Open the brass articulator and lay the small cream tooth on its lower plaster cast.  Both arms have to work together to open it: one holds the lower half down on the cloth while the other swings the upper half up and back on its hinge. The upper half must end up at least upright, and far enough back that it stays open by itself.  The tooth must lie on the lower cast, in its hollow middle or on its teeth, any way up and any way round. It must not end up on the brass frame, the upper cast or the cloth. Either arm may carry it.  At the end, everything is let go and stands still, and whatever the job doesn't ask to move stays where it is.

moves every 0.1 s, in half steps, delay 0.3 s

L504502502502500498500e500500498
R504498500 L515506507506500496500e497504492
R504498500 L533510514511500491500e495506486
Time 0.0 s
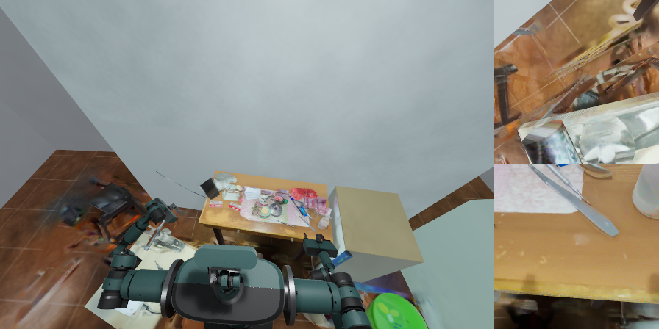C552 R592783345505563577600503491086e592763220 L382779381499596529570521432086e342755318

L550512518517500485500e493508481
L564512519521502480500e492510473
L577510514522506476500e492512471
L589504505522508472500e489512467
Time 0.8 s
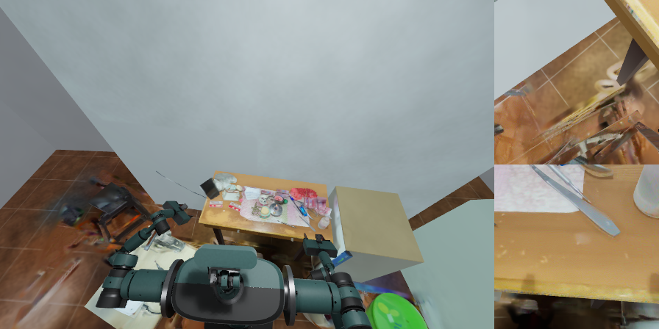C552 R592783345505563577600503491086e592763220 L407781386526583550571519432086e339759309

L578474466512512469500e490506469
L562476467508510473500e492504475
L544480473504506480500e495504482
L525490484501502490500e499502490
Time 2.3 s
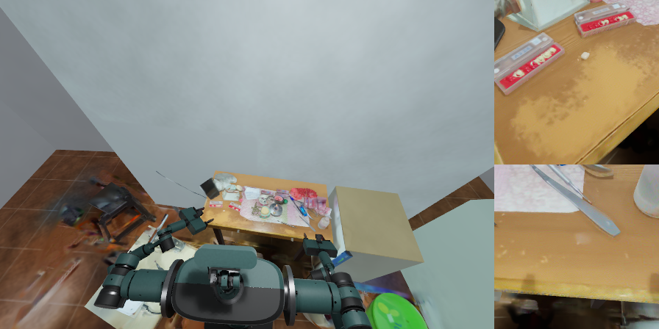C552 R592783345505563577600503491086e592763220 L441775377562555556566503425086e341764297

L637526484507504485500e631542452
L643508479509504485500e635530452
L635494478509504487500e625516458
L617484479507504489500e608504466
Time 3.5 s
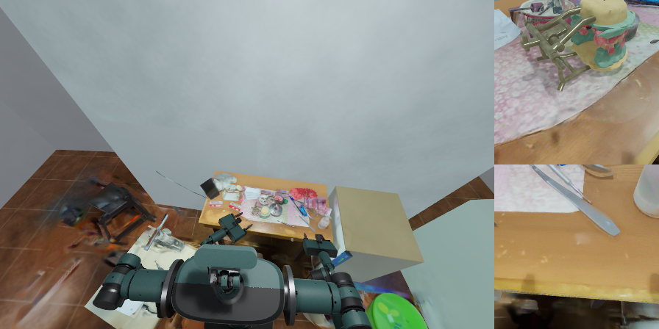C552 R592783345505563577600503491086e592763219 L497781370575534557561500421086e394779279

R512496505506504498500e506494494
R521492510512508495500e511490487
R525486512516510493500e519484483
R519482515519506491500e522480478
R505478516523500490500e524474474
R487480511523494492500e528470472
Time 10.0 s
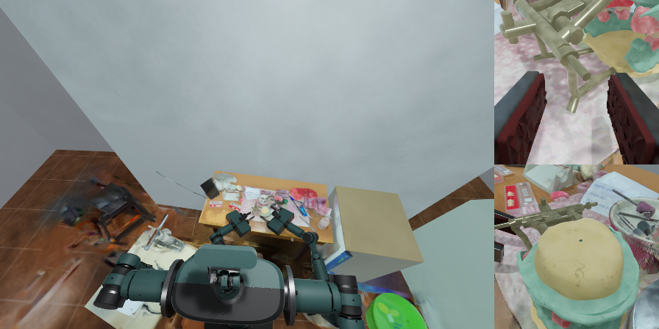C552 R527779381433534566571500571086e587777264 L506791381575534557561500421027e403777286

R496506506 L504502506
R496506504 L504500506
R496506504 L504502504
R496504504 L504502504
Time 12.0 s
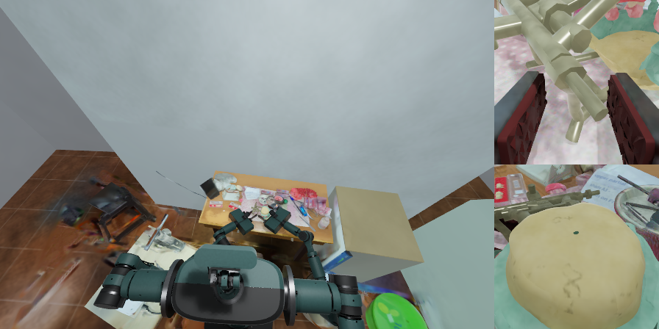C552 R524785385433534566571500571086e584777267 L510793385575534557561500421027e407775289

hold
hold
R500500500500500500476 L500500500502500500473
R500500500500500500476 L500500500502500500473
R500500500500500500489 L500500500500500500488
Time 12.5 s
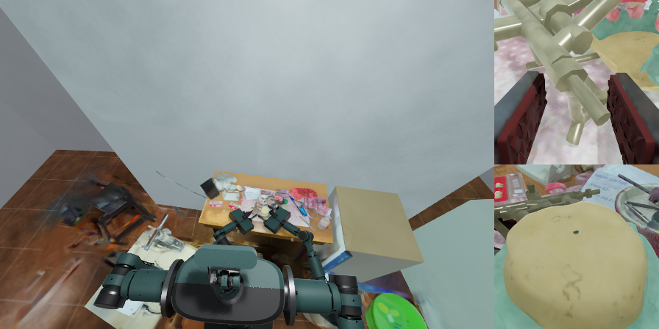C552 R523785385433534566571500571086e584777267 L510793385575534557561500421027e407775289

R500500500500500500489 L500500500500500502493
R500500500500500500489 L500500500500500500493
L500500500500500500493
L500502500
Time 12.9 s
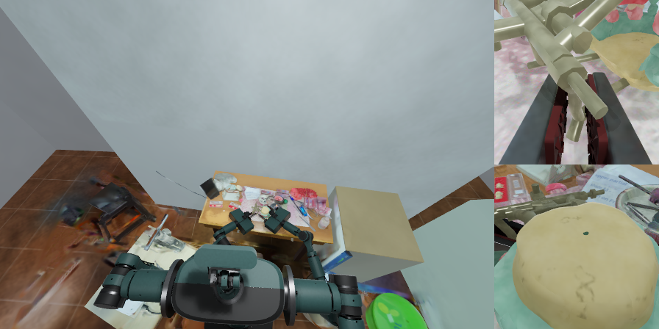C552 R523785385433534566571500571074e584777267 L510793385575534557561500421007e407775289

L500504500
R498488502501500490490 L500504500
R498478502503498482490 L500504500
R498484502503498486490
R494482502501494486490
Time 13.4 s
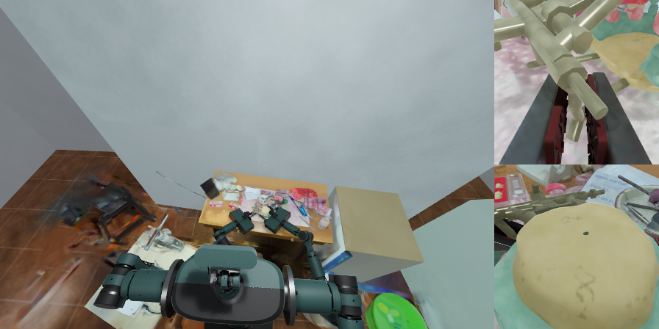C552 R523785385434535566571499571074e584777267 L510793386575534558561500421007e407775289

R492476503501490482490
R494482502501494488490
R492480503499492490490
R486476505495486484490
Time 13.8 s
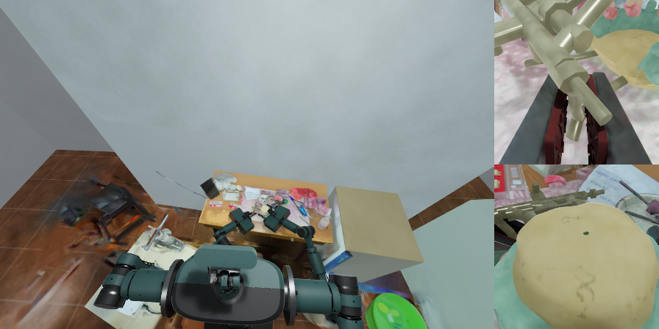C552 R523782386437544564567490573074e585776273 L510793386575533558561500421007e408775289

R490482505497490490490
R488480505495492492490
R482478505491488487490
R488482505495490492490
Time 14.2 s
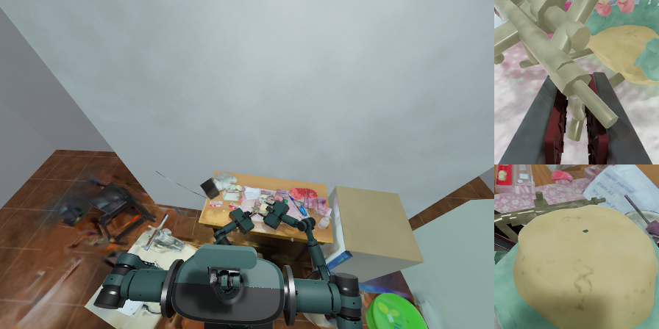C552 R521779386437551559560483578074e587774282 L510792386575533558561500421007e408775289

R486486505495492492490
R480484505491488487490
R486486505493492492490
R484488505492494495490
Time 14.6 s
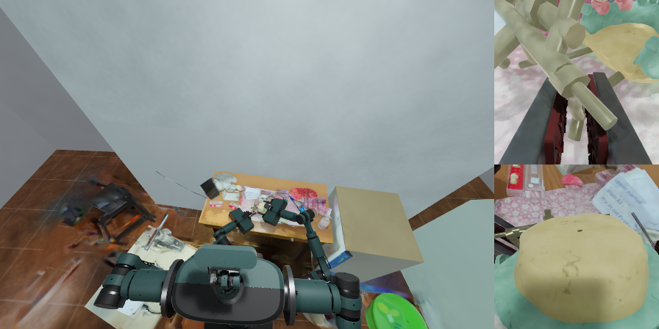C552 R519776387438559552553483583072e588771292 L510793386574533558562500421007e408775289

R478488506485492489490
R484488503489494493490
R482490505490494495490
R479492508485494491490
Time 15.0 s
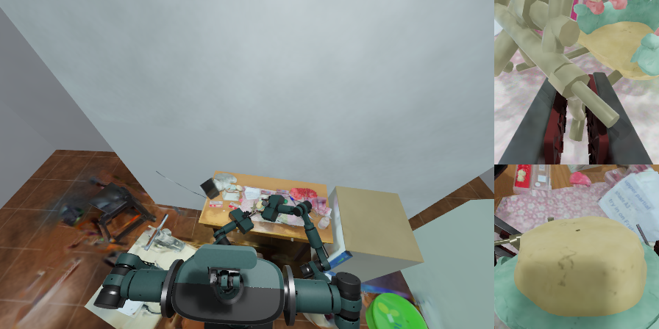C552 R516773389440567543545484588071e587766303 L510793386574533558562499421008e408775289

R482492505490496495490
R484492505490498495490
R482498505487496491500
R482496505489496493500
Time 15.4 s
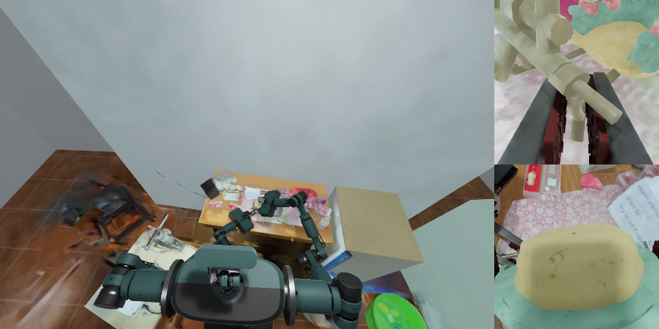C552 R512771390442574535540489591067e584759314 L510793386574533558562500421008e408775289

R484500503489498493500
R484502503489500493500
R484500503490500495500
R488500505492500497500
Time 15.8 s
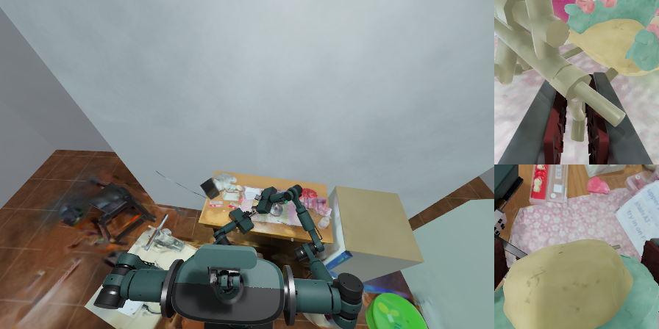C552 R509770392445579527538494592062e580754320 L510793386574533558561500421008e408775289

R490502503494500494500
R490502503495500492500
R490502503498498494500
R492502503498500496500
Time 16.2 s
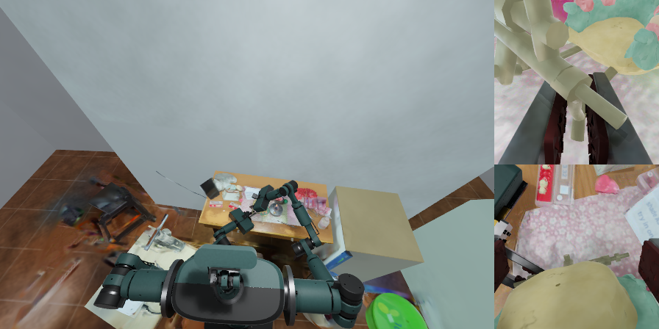C552 R506771392449583521538500593061e577749325 L510793386574533558561501421008e408775289

R494502502498500496500
R494502502500500496500
R494502502500500496500
R494502502
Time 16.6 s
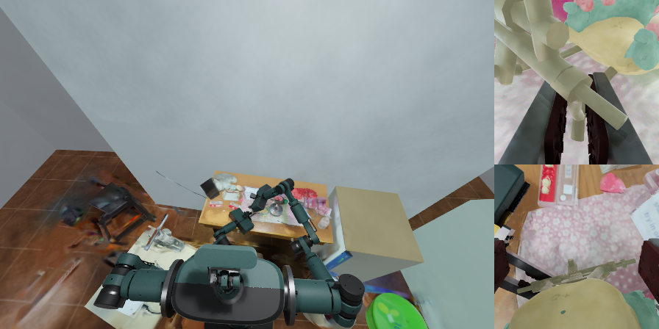C552 R504772393452586519537501593060e574747327 L510793386574533558561501421008e408775289

R496502502498500496500
R496502502e482496501
R496500500500500498500e482498499
R496502500500500496500
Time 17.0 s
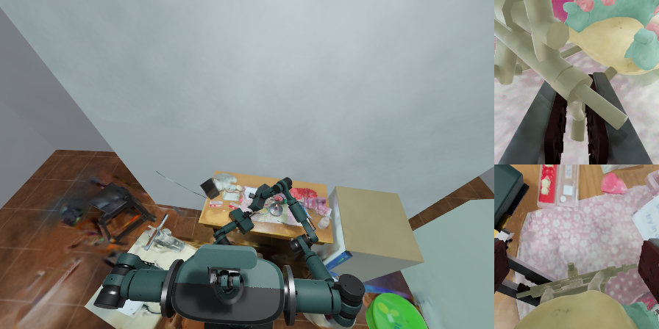C552 R502772393454587518537500593060e573745328 L510793386574533558561501421008e408775289

R496502502
R498502502498500498500
R496502500
R496502500498500496500
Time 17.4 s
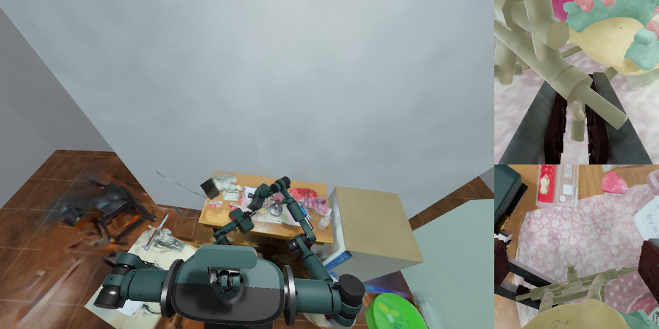C552 R502772393456588517537500593060e570744328 L510793386574533558561501421008e408775289

R496502502
R496502502
R496502502500500496500
hold
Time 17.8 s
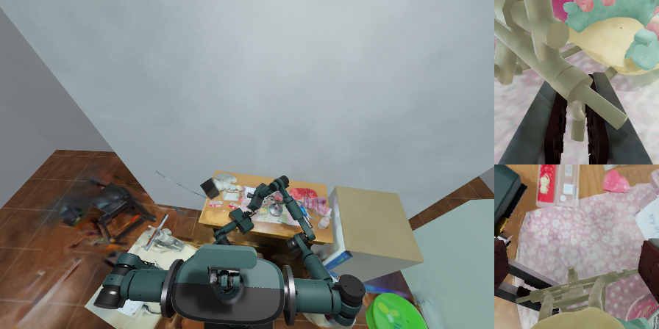C552 R501773394458589516537501593060e569743329 L510793386574533558561501421008e408775289

hold
hold
hold
hold
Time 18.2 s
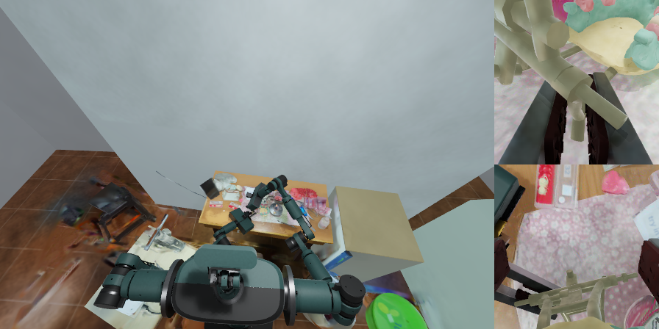C552 R500773394460590516537500593060e568742330 L510793386574533558561501421007e408775289

R508496497503496510526
R516494495503490518526
R516496495503492516512
R514496497503494514500
R514496495503492514500
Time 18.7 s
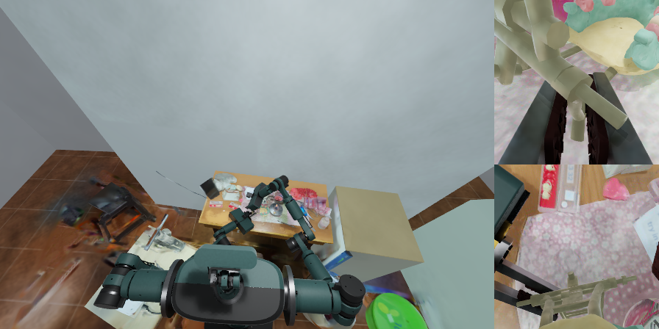C552 R501772394455588516534500594080e569743329 L510793386574533558561501421007e408775289

R514496495503492512500
R510496497503494510500
R510496497503496510500
R510498497503494510500
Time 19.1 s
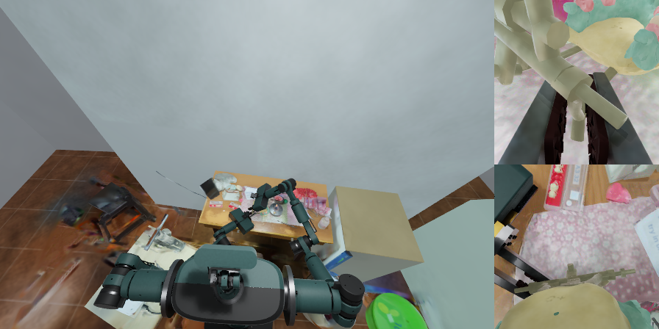C552 R504771393445582515528501596086e574748326 L510793386574533558561501421007e408775289

R510498497501494508500
R508498497501496508500
R506498498503496508500
R506498498502498506500
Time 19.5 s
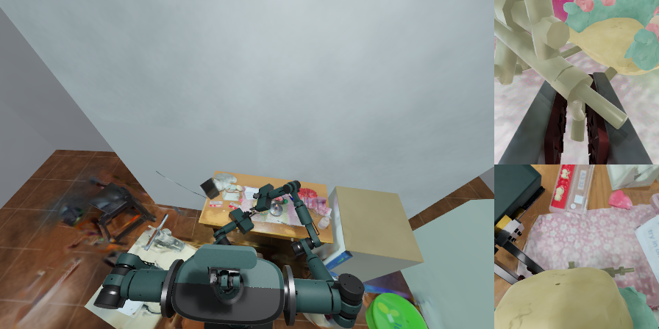C552 R506770392439578514523501597086e577750324 L510793386574533558561501421007e408775289

R506498500500498504500
R506500500500496506500
R506498498502498506500
R506498498502498506500
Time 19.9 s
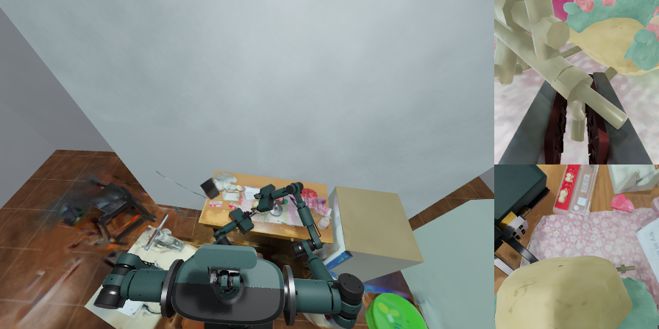C552 R507770391435575513521502598086e579752323 L510793386574533558561501421007e408775289

R506500498500496506500
R506500498500496506500
R506498500500496506500
R506498500500498506500
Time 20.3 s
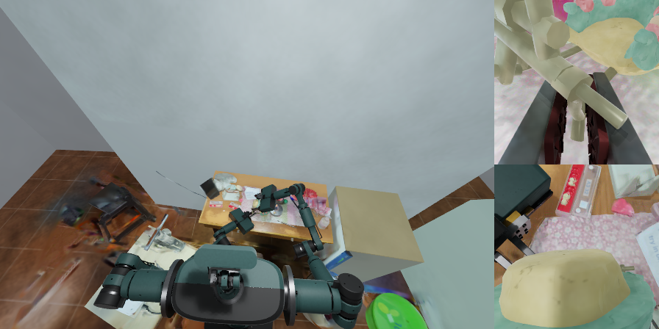C552 R508769391431571512518501598086e580753322 L510793386574533558561501421007e408775289

R506498498502498506500e497508492
R504500498
hold
hold
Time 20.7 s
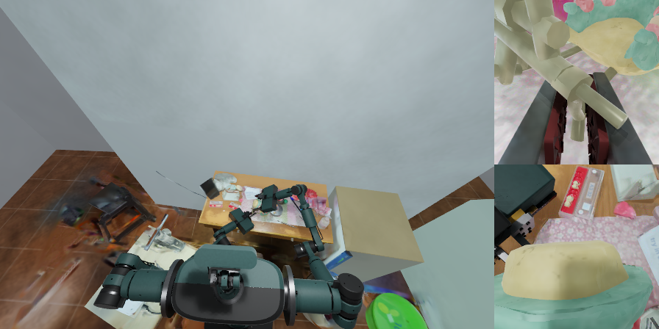C552 R510769391427568511516501599086e581754321 L510793386574533558561501421007e408775289

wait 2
R502502498500498500500
R502504498
R502504498
R502506498500498500500
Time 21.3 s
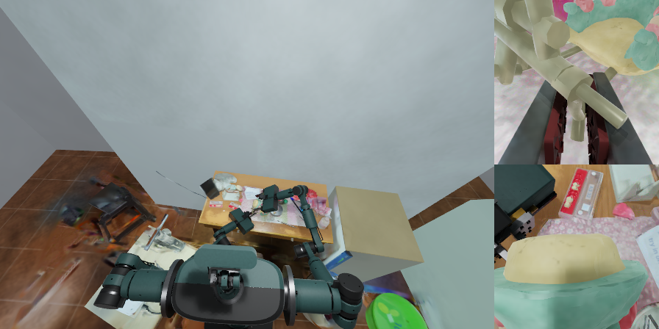C552 R510769390427567511515501599086e581755320 L510793386574533558561501421007e408775289

R502506496
R502506496500498500500
R502504498
hold
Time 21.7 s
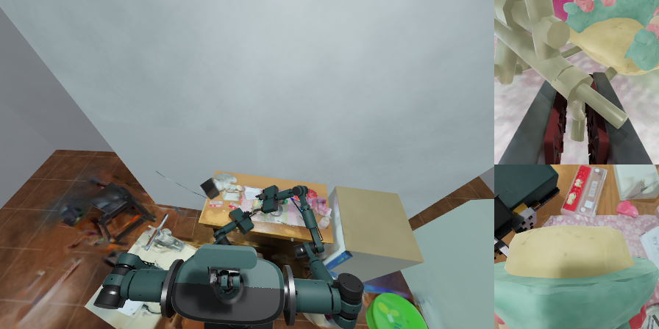C552 R510770390427567510514501599086e581755320 L510793386574533558561501421007e408775289

hold
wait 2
R500500500500500500474
R500500500500500500474
R500500500500500500488
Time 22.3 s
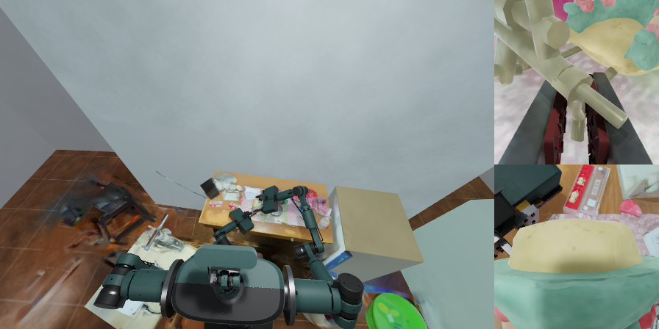C552 R510771389427567509513501599086e581755320 L510793386574533558561501421007e408775289

R500500500500500500492
R500500500500500500492
R500500500500500500492
hold
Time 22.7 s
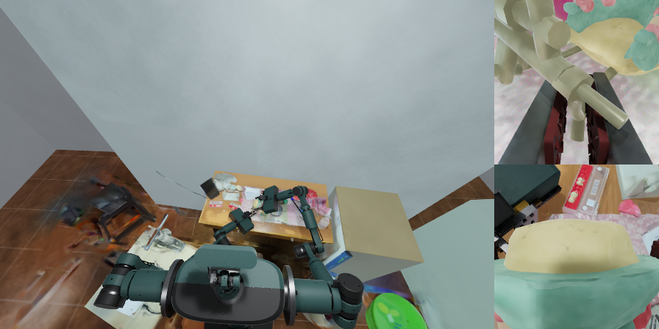C552 R510771390427567509513501599069e580755320 L510793386574533558561500421007e408775289

hold
R488496501499502492490
R478494504499506486490
R486498503497504490490
R488498503499502492490
R482498503499504488490
R482498505499506488490
R484498505497504490490
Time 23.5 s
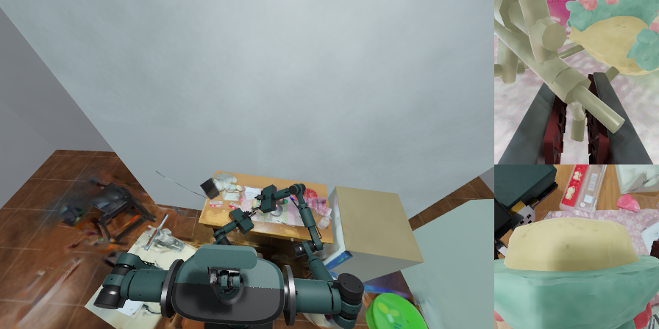C552 R509770390432573510516501599069e579753322 L510793386574533558562499421008e408775289

R484502503497504490490
R486502505499506492490
R486500505500504494490
R488500503498504494490
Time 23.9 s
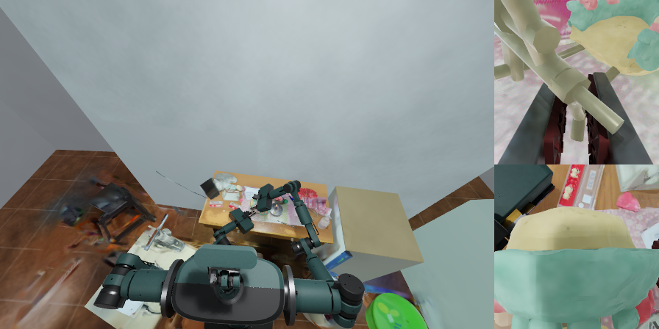C552 R505770391439579511518500598069e576750325 L510793386574533558562499421008e408775289

R490502503497504492490
R490502505498504494490
R490502505498504496490
R492502503500504496490
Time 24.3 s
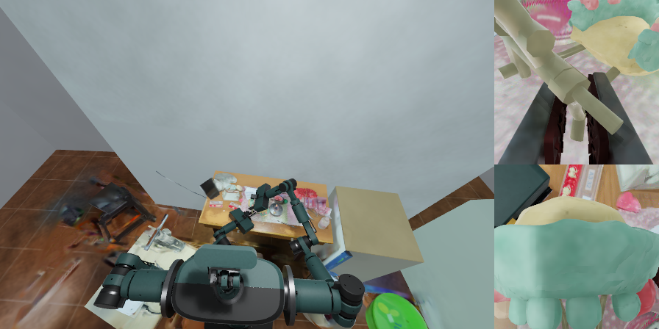C552 R502771391444582511520500598069e573747326 L510793386574533558562499421008e408775289

R492502503500504496490
R494500502
R496500504498502496490
R494502504
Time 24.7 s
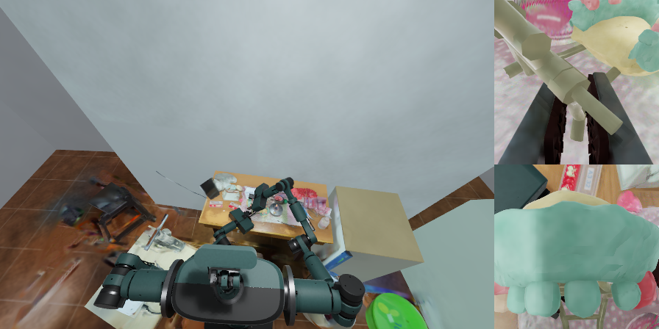C552 R501771391447584512522500598069e571746328 L510793386574533558562499421008e408775289

R494502502500502496490e484496501
R494502502
R492502503498500496490
R494504502
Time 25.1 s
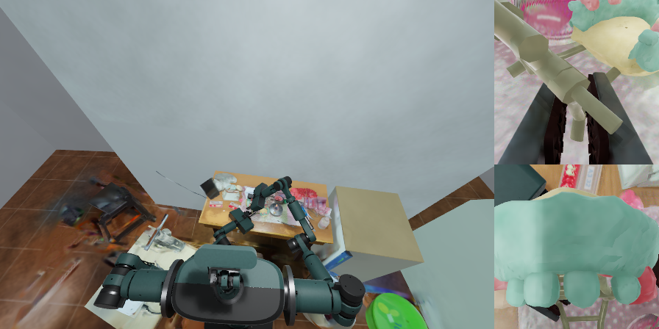C552 R500772392450586511523501597069e570744329 L510793386574533558562500421008e408775289

R494502502500502496490
R494502502
R494502504500500496490
R496502502
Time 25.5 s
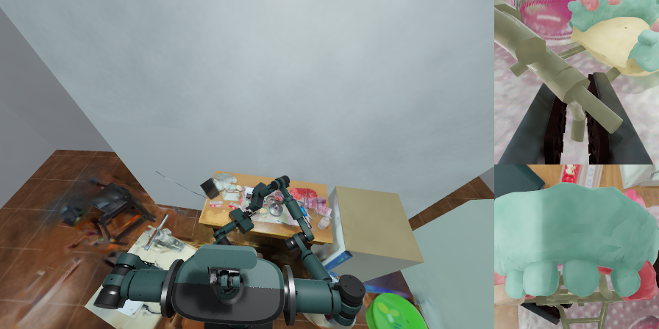C552 R499772392452587510523501597069e567743329 L510793386574533558562500421008e408775289

hold
hold
hold
R500500502500500502514 L500500500502500500514
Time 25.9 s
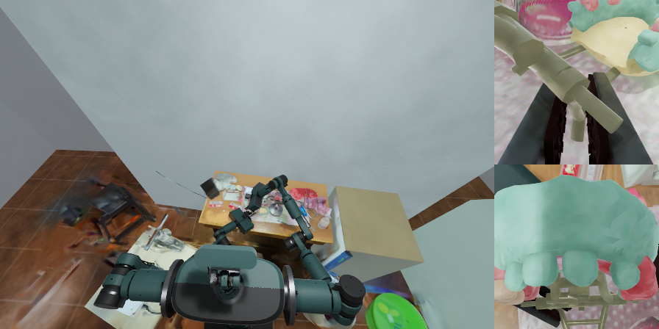C552 R498773392454589510523501597069e566742330 L510793386574533558562500421008e408775289

R500500502500500502512 L500500500502500500512
L500500500498500498505
hold
hold
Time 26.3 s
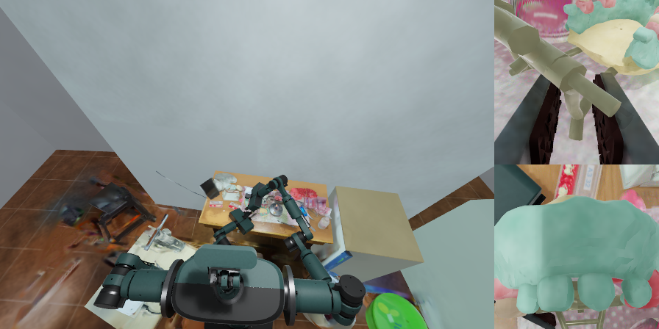C552 R497773392454588510523501597078e566742330 L510794386574534558561501421017e408775289

hold
R500488500 L492496495
R502478500 L483492487
R502478500 L481490483
R502480500 L483492485
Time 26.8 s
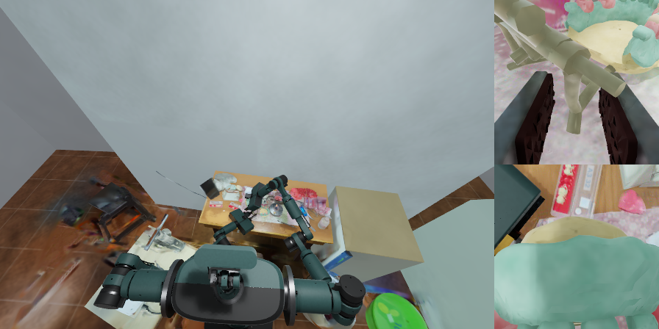C552 R498773392454588510523501597081e566741330 L510793385575534558561500421020e407775289

R502480500 L485490487
R502478500 L483490485
R502476500 L481488485
R500480500 L485490489
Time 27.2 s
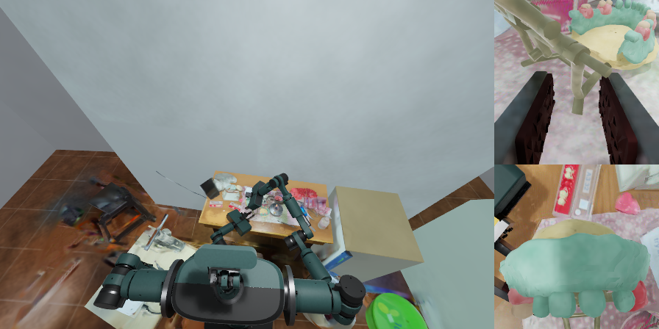C552 R498769392454588510523501597081e566740331 L506791383575533558561500421020e403776286

R500482500 L491486493496500506500
R502480500 L493478492491500513500
R502478500 L493476492489500513500
R502480500e488494503 L494476494491500511500
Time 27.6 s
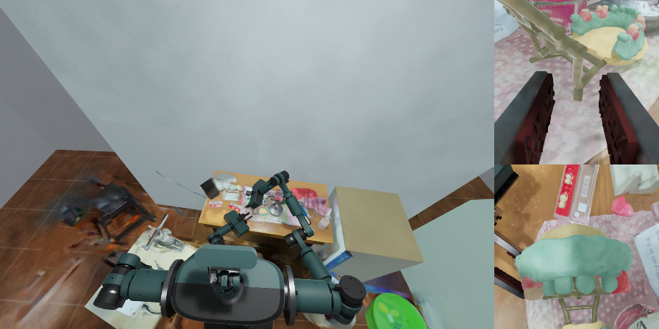C552 R499764392454588510523501597081e566738333 L502789380574535557561500421020e401777285

R502480498e488494503 L496478496491500513500
R500478498 L498474498491500513500
R500478500 L498470498491500511500e541486513
R502480500 L496472498491500511500e545484511
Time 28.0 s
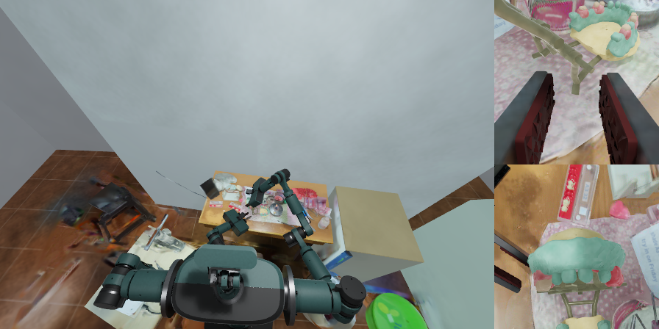C552 R499760392454588510523501597081e565736334 L501785378570546554561500421020e404776287

R502488500 L500482498494500506500
L502494500
hold
hold
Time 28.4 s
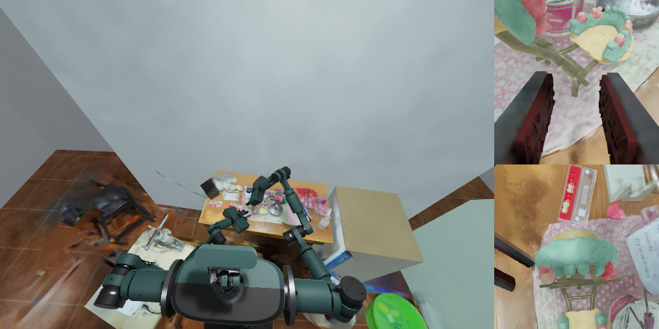C552 R499756392454588510523501597081e565734335 L501779378566555551561500421020e411774291

hold
R516498497498500502500e510506499
R561496489495500510500e544524493
R619492479493498519500e581546482
R668492461496498522500e610558466
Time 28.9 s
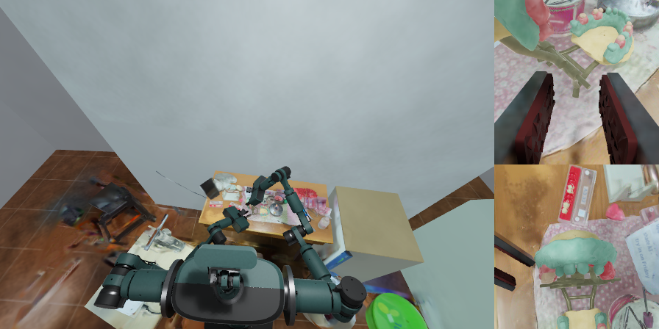C552 R500755392454588510523501597081e567735334 L500778378566556551561500421020e412774291

R694490441502498520500e624562448
R703490424505498516500e626556436
R686490416509498509500e615544431
R645494423510498503500e590530437
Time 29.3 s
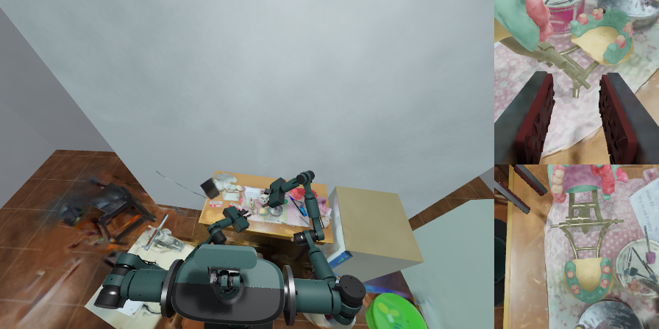C552 R527752385442581506520507598081e583744329 L500778378566556551561500421020e412774291

R588498447508498499500e553518458
R531498480e519506485
R506500496
hold
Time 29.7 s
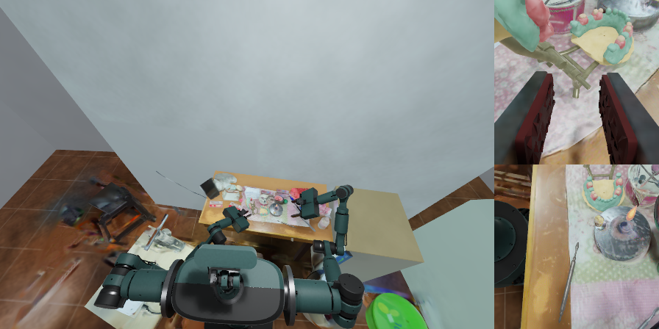C552 R562750369437577510518502598081e604752317 L500778378566556551561500421020e412774291

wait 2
L498502500498500500500e500500504
L496508498488496503500e503496516
L494514498479492508500e509490533
L488514499473488510500e512486547
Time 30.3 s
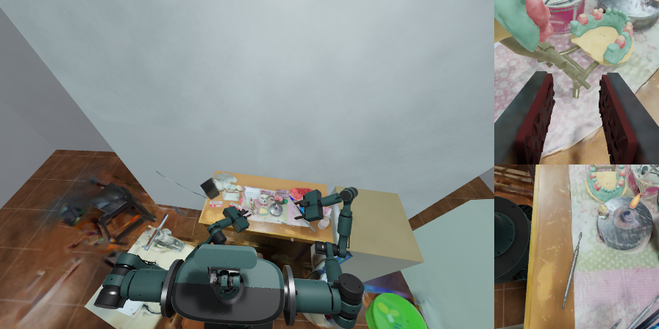C552 R564750368437577510517501598081e606753315 L500778378566556551561500421020e412773292

L480512498467482513500e514480555
L469510494465476519500e517474563
L460502495465472521500e517470565
L452494496470470522500e519466563
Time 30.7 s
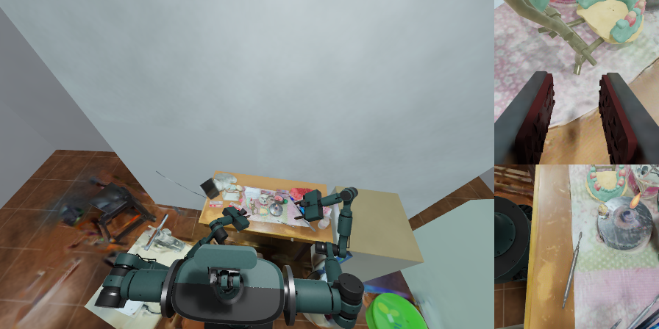C552 R564750368437577510517501598081e606753315 L498782377558568545568490427020e414771299

L448488496474470524500e516464559
L446480496480470524500e516464553
L450478496486472521500e513468543
L462482497489478515500e508476531
